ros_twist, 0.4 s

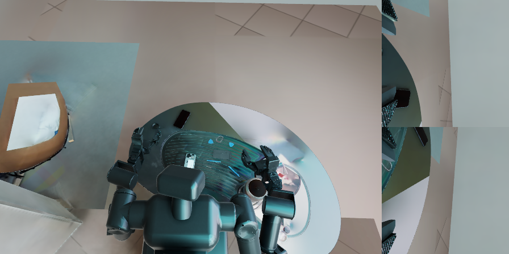R 370 -337 212, 93 25 -28, 25 -97 -1, 82. L 474 207 189, 95 -14 -28, -14 -99 0, 74. Camera -109 -35 1261, 49 1 -87, 3 -100 0

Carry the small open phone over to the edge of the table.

right_twist: {linear: {x: 0.000, y: 0.000, z: 0.000}, angular: {x: 0.00, y: 0.00, z: 0.00}}
right_gripper: {position: 0.082}
left_twist: {linear: {x: -0.100, y: -0.167, z: -0.123}, angular: {x: 0.05, y: 0.30, z: -0.01}}
left_gripper: {position: 0.074}
